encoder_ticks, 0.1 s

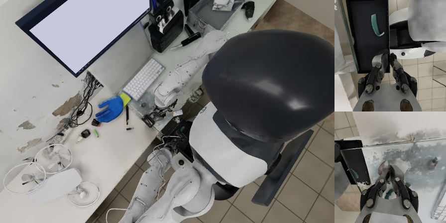R joints -5 -75 -11 -97 -13 1 62, 310 85 25, -1 33 -94, 99 -9 -5, 0. L joints 49 -14 1 -135 68 -20 -27, 121 136 -23, -5 -54 -84, -99 10 -1, 2. Camera 147 190 983, 14 -16 -98, -76 -65 0
1990,1194,1926,941,1903,2059,2753,0,2608,1888,2063,512,2817,1817,1745,2

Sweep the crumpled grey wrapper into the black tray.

1978,1193,1923,903,1916,2096,2764,0,2608,1888,2063,512,2817,1817,1745,0
